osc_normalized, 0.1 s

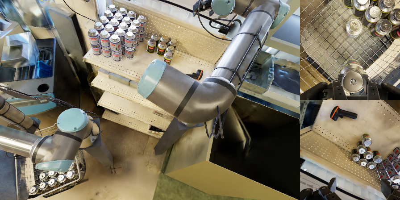R 378 -372 425, 49 0 -87, 2 100 1, 88. L 116 826 -451, 0 0 -100, -83 56 0, 44. Camera -298 107 876, 45 -20 -87, -22 -97 11

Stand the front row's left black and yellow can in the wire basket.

[0.000, 0.000, 0.000, 0.000, 0.000, 0.000, -1.00, -0.092, -0.034, -0.104, 0.000, 0.000, 0.016, 0.53]
